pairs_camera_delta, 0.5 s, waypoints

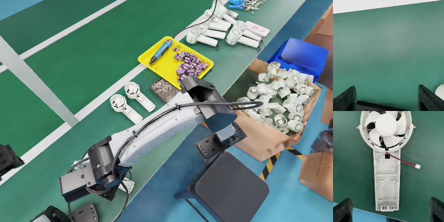R -170 210 580, -22 39 89, 40 -80 45, 76. L -448 167 512, -13 38 92, 73 -59 34, 61. Camera 698, -1 -50 -87

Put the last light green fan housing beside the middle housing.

R: position x=-9 y=+40 z=+69 rotation rx=+0.4 ry=+0.8 rz=+0.6 grip=+1 | L: position x=+1 y=+0 z=-1 rotation rx=+0.3 ry=+0.1 rz=+0.0 grip=+1
